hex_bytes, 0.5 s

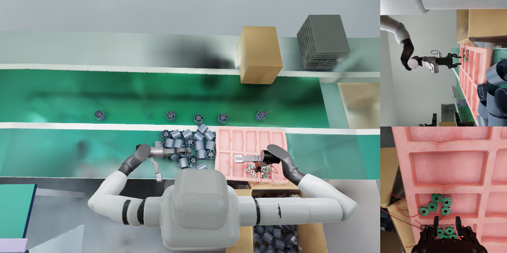R 368 1272 200, 0 100 0, 10 0 99, 32. L -15 1174 259, 100 0 1, 0 100 -1, 35. Camera 1347, -1 95 32, 100 1 0

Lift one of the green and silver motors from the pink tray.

80C76F850801808C4093F80080080080080080082F
